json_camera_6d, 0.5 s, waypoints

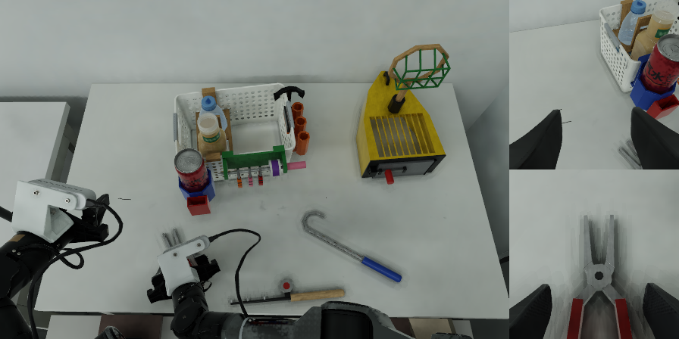R -160 203 824, -30 -25 92, 91 -37 19, 65. L -275 49 639, 21 -46 87, 97 20 -12, 49. Camera 854, -3 -44 -90
{"right": {"position": [-0.160, 0.203, 0.824], "rotation": [-0.291, -0.896, -0.336, 0.909, -0.368, 0.195], "gripper": 0.065}, "left": {"position": [-0.275, 0.049, 0.639], "rotation": [0.117, -0.866, -0.485, 0.971, 0.202, -0.125], "gripper": 0.049}}

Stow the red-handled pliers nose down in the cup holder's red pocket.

{"right": {"position": [-0.154, 0.209, 0.831], "rotation": [-0.302, -0.896, -0.324, 0.916, -0.368, 0.163], "gripper": 0.067}, "left": {"position": [-0.275, 0.049, 0.639], "rotation": [0.119, -0.867, -0.485, 0.971, 0.203, -0.124], "gripper": 0.049}}
